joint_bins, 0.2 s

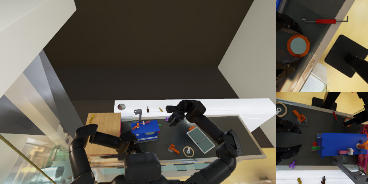R joints -97 -64 87 -99 -19 27 87, 472 -273 210, -4 28 -96, 99 14 0, 30. L joints -90 29 -112 -124 -3 39 -69, 309 33 10, -3 4 -100, -53 85 5, 69. Camera -85 24 1179, 68 -4 -73, -3 -100 2

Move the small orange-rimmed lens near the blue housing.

132 116 127 116 121 133 116 77 128 128 128 128 128 128 128 202
